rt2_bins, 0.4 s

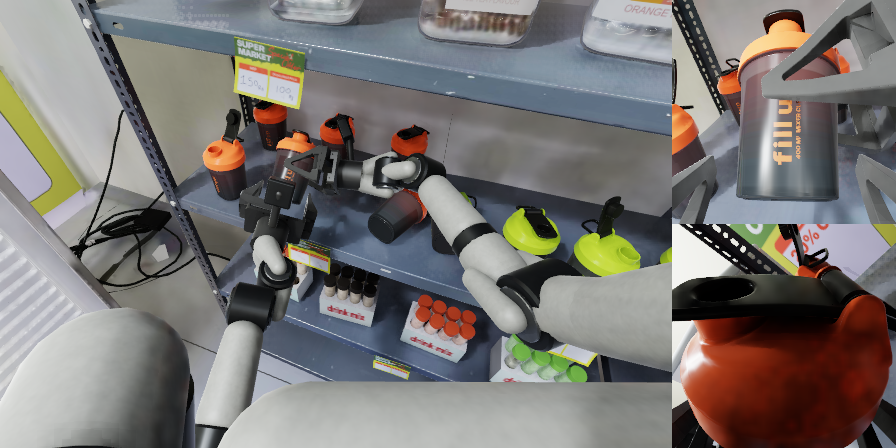R 607 137 127, 20 98 -4, 59 -16 -79, 78. L 552 155 113, 99 -12 4, -11 -96 -25, 89. Base. Camera 63 62 532, 70 -1 -72, 0 -100 1

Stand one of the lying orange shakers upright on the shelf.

0 129 129 127 128 125 127 76 112 131 126 129 129 129 0 128 128 128
